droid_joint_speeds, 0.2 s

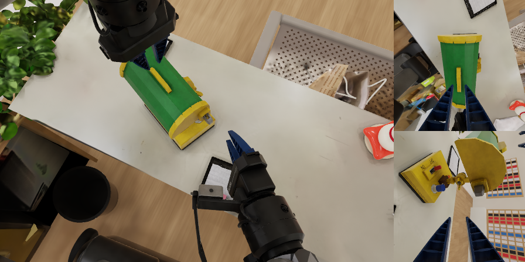R joints -49 -102 76 -138 50 20 -41, 400 -169 172, 72 58 -39, 42 9 90, 25. L joints -121 29 -77 -40 111 102 -12, 452 11 291, 1 -3 -100, 85 -52 3, 19. Camera 228 -157 758, 27 10 -96, 35 -94 0

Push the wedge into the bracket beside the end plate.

[-0.70, 0.22, 0.33, -0.15, -1.99, 0.80, -1.14, 0.76, 0.01, 0.00, -0.01, -0.01, -0.01, -0.02, 0.00, 0.81]
